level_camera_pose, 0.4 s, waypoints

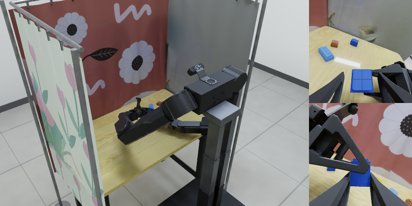R -13 1165 1588, -85 -22 49, 53 -33 78, 31. L -37 1150 1597, 70 21 69, 71 -32 -63, 57. Camera 1269, 0 56 83, 100 0 0
R497791647415478549553467578031 L491787649570521569571468437057

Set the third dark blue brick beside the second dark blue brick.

R497791647415479549553467578000 L491788649570522568571468437000
